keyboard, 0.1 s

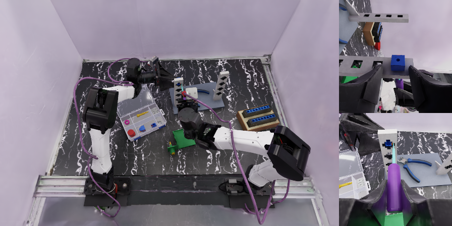R 48 737 494, -9 15 98, 100 0 9, 22. L 2 747 619, 98 6 16, 6 -100 2, 46. Camera 939, -2 86 51, 100 2 0

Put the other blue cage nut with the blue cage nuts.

R> f1 s1 x11 L> d3
